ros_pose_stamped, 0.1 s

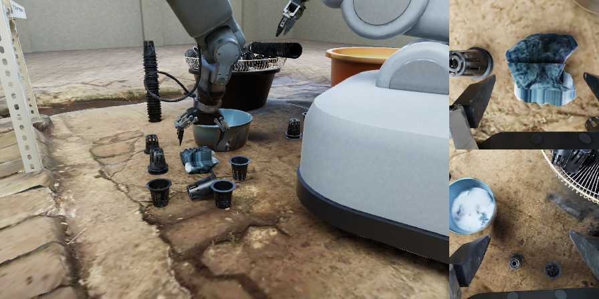R 291 -265 331, 46 8 -89, 15 -99 -1, 92. L 331 152 67, 34 -12 -93, -64 -76 -14, 98. Camera -176 809 402, 50 -78 -39, -84 -54 0
right_pose: {position: {x: 0.2907, y: -0.2648, z: 0.3313}, orientation: {x: -0.969, y: -0.070, z: -0.237, w: 0.022}}
right_gripper: {position: 0.0921}
left_pose: {position: {x: 0.3311, y: 0.1519, z: 0.0675}, orientation: {x: -0.919, y: 0.349, z: -0.184, w: 0.006}}
left_gripper: {position: 0.0977}

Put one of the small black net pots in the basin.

right_pose: {position: {x: 0.2525, y: -0.2452, z: 0.2856}, orientation: {x: -0.986, y: -0.056, z: -0.157, w: 0.005}}
right_gripper: {position: 0.0656}
left_pose: {position: {x: 0.3482, y: 0.1644, z: 0.0947}, orientation: {x: -0.928, y: 0.330, z: -0.170, w: -0.002}}
left_gripper: {position: 0.0657}
